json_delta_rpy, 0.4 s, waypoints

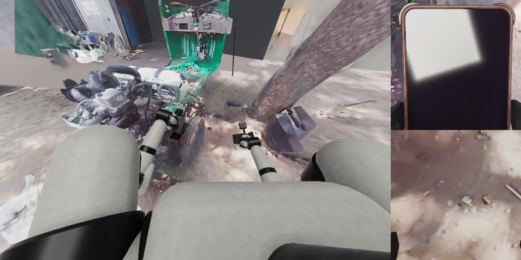R 586 -284 389, 74 -14 -66, 1 -98 22, 89. L 569 161 483, 47 -22 -86, -37 -93 3, 75. Base. Camera 65 62 1011, 69 -1 -73, -1 -100 1

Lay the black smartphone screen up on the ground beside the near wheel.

{"right": {"position": {"x": -0.1, "y": 0.0, "z": -0.2}, "rotation": {"roll": 0.0, "pitch": 0.1, "yaw": 0.0}}, "left": {"position": {"x": -56.9, "y": -134.5, "z": -4.4}, "rotation": {"roll": 4.2, "pitch": 4.4, "yaw": -2.7}, "grip": 0.37}}
